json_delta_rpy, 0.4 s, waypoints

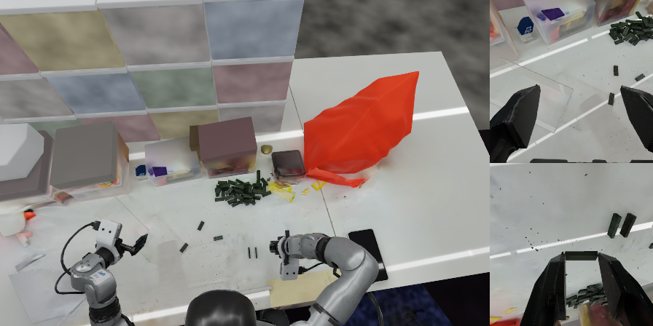R 253 -131 54, 19 26 -95, -6 97 25, 31. L 290 280 177, 71 -33 -62, -36 -93 8, 80. Camera 57 -29 1046, 45 -2 -90, -5 -100 -1

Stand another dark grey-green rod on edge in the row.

{"right": {"position": {"x": 1.4, "y": 11.7, "z": 4.6}, "rotation": {"roll": 11.5, "pitch": 28.1, "yaw": -24.7}, "grip": 0.20}, "left": {"position": {"x": 0.0, "y": 0.0, "z": 0.2}}}
